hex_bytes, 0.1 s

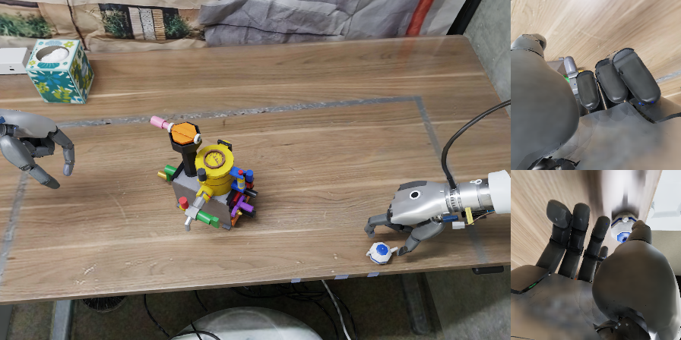R 277 826 361, -39 77 -50, -79 0 61, 54, tips -68 131 239, -69 198 237, -92 134 186, -105 129 163, -107 127 139. L -362 667 418, 16 88 -45, 14 43 89, 30, tips -72 140 219, -70 182 220, -36 153 135, -15 153 131, 1 157 123. Camera 876, 0 84 55, 100 0 0

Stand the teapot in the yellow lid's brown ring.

7E97FA830800800800659800800800800800800800800800800800800800800800800800800800800800A81800800800800800800800800800800800800800800800
